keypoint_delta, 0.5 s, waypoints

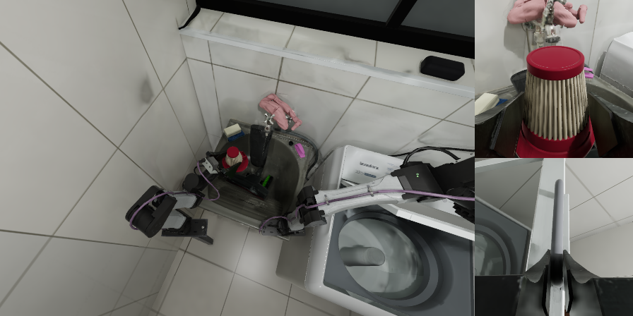R 596 484 56, 88 17 -45, -20 -73 -65, 13. L -33 764 394, 74 -29 61, 63 -1 -77, 73. Camera 970, -2 89 46, 100 2 0

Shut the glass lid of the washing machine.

R486539440493499489496521502 L500498499479497525520496475
